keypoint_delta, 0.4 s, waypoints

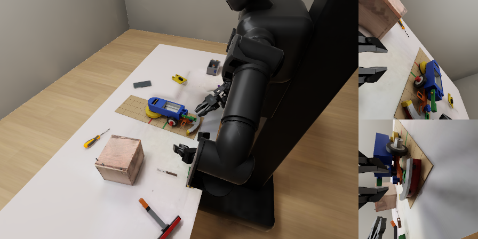R 117 757 769, -78 52 -33, 37 -3 -93, 30. L -3 747 515, -62 37 70, 77 47 43, 30. Camera 851, 0 73 68, 100 0 0

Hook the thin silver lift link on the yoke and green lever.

R500500500502500496498500504 L507487484484535463491559439
